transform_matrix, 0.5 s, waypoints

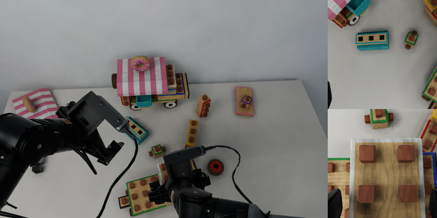R 199 -20 165, 49 10 -87, 22 -98 2, 76. L 277 141 306, 47 -29 -83, -70 -69 -15, 99. Camera 14 15 800, 54 -3 -84, -5 -100 0
right matrix: 0.842 0.221 0.492 0.199 0.200 -0.975 0.096 -0.020 0.501 0.017 -0.865 0.165; gripper: 0.076
left matrix: 0.533 -0.704 0.469 0.277 -0.657 -0.694 -0.295 0.141 0.533 -0.151 -0.833 0.306; gripper: 0.099

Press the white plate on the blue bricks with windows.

right matrix: 0.842 0.218 0.493 0.179 0.196 -0.976 0.096 -0.024 0.502 0.016 -0.865 0.202; gripper: 0.077
left matrix: 0.533 -0.705 0.468 0.277 -0.657 -0.693 -0.295 0.141 0.533 -0.151 -0.833 0.306
